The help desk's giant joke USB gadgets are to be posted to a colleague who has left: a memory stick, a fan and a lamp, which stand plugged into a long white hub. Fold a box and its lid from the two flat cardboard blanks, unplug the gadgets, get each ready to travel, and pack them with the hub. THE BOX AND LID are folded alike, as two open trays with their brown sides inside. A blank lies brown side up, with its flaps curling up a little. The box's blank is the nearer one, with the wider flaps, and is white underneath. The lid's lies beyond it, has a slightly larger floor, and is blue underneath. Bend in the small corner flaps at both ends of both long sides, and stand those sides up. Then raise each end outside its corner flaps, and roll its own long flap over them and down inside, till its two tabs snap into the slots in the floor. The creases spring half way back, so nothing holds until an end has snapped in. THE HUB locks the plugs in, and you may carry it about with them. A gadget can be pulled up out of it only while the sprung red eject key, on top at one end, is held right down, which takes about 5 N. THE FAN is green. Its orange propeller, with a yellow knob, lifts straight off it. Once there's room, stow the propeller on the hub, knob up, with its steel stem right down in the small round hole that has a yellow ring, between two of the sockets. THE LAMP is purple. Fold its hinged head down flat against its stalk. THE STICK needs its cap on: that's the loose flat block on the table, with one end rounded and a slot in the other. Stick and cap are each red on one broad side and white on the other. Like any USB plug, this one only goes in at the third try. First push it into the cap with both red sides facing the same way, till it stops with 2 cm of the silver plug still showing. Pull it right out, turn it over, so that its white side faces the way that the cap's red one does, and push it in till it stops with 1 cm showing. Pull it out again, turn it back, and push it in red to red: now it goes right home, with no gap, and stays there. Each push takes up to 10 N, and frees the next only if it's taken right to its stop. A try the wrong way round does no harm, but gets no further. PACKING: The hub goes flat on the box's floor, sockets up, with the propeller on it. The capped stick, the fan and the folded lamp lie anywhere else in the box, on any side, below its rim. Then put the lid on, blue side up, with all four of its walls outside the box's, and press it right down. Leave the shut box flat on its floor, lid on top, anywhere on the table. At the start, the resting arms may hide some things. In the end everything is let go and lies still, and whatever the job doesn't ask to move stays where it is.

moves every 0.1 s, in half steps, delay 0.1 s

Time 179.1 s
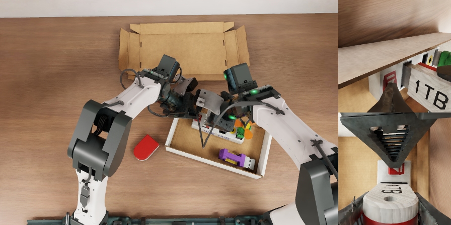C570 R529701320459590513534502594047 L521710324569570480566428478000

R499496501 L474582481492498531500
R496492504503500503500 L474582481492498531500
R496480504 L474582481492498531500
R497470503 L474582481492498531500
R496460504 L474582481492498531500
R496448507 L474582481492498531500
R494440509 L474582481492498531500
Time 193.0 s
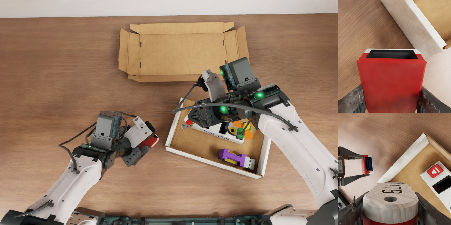C570 R516680314444582515580548536046 L480711303551580532558495419052

R473476508462590488490 L531480494532532450490
R473474522466592484490 L528488488523530459490
R474482524469592481490 L524504484514524471490
R474486524470592479490 L518514487510518481490
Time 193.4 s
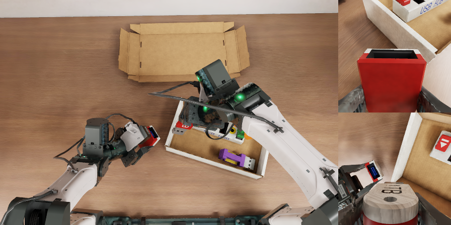C570 R510679311458590514590543491046 L482711305570561537549497413052

R476486524471592481490 L511514488503512489490
R478484526473590479490 L503516486499506496490
R478484523474590481490 L498522482494502500490
R475484523474588481490 L494532477492500503490
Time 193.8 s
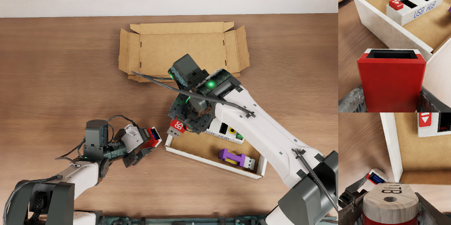C570 R506681311480598504580519442046 L484712305575556536545497411052

R472486520474588481490 L494530477490500504490
R471488519476588482490 L493530479489500506490
R468506513488564489490 L493530479489500506490
R468518508500540494490 L493528482492500506490
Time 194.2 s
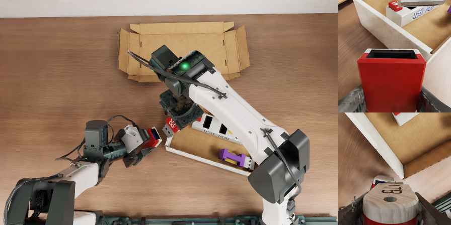C570 R503682312491599493555499417046 L484712305575555536545498411052

R469526501504520499490 L493528482490500504490
R470534496506510500490 L493528482490498504490
R486528495503506497490 L493528482489498506490
R494514497501504496490 L494530480489498506490
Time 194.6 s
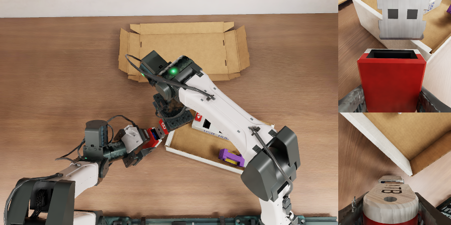C570 R498686311491599493546498411046 L484712304576554536544498410052

R499502504503504497490 L493528482489498506490
R499502507 L493528482489498506490
R497500506 L493528482490498504490
R499500507 L493528482490498504490
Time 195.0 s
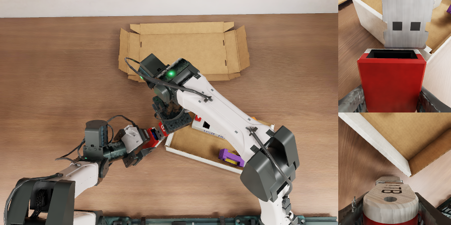C570 R498687311491599493545498411046 L484712304576554536544498410052

R499500507 L494528480489498506490
R497500506 L493530479489498506490
R497500506 L493528482489498506490
R499500507 L493528482489498506490
R499500507 L493528482489498506490
R497500506 L493528482489498506490
R497500506 L493528482490498504490
R497500506 L493528482490498504490
R499500507 L494528480489498506490
R499500507 L493530479489498506490
R499500507 L493528482489498506490
R497498506 L493528482489498506490
R499498507 L493528482489498506490
R497498506 L493528482489498506490
R497496506 L493528482490498504490
R497496506 L493528482490498504490
R497496506 L494528480489498506490
R497496506 L493530479489498506490
R497496506 L493528482489498506490
R497496506 L493528482489498506490
R497496506 L493528482489498506490
R496496504 L493528482490498504490
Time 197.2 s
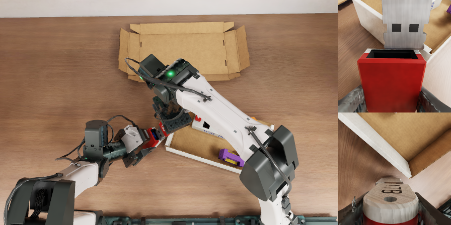C570 R498688311492599493544497410046 L484712304576554536544498410052

R496496504 L493528482490498504490
R496496504 L494528480489498506490
R496496504 L493530479489498506490
R497494506 L493528482489498506490
R496494504 L493528482489498506490
R496496504 L493528482489498506490
R497496503 L493528482489498506490
R497496503 L493528482490498504490
R497496503 L493528482490498504490
R497496503 L494528480489498506490
R497496503 L493530479489498506490
R497496503 L493528482489498506490
R497496503 L493528482489498506490
R497496503 L493528482489498506490
R499496501 L493528482490498504490
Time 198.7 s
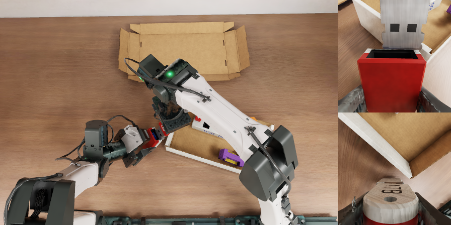C570 R498688311493600494544498410046 L484712304576554536544498410052

L493528482490498504490
L494528480489498506490
L493530479489498506490
R496496501503498503490 L493528482489498506490
R493494502506496503490 L493528482489498506490
R493492502506494503490 L493528482489498506490
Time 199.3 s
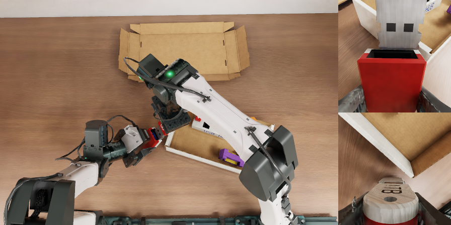C570 R497687312491600495544500410046 L484712304576554536544498410052

R494492500504494501490 L493528482489498506490
R497492500503494503490 L493528482490498504490
R499492501503496503490 L493528482490498504490
R500492500 L494528480489498506490
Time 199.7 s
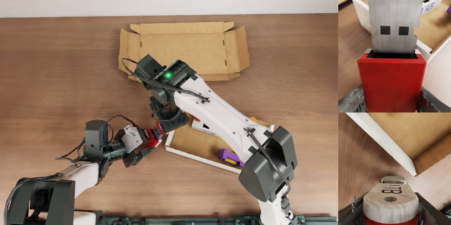C570 R496687312491600497545501411046 L484712304576554536544498410052

R501492499 L493530479489498506490
R501492499 L493528482489498506490
R501492499 L493528482489498506490
R501492499 L493528482489498506490
R501494499 L493528482489498506490
R501494499 L493528482490498504490
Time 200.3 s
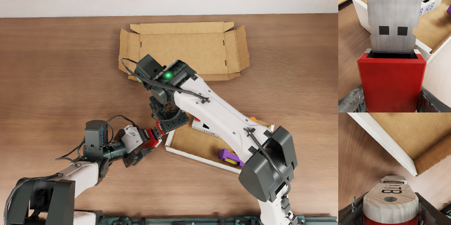C570 R496687312491600497546501411046 L484712304576554536544498410052

R501494499 L493528482490498504490
R501494499 L494528480489498506490
R501494499 L493530479489498506490
R501494499 L493528482489498506490
R501494499 L493528482489498506490
R501494499 L493528482489498506490
R501494499 L493528482489498506490
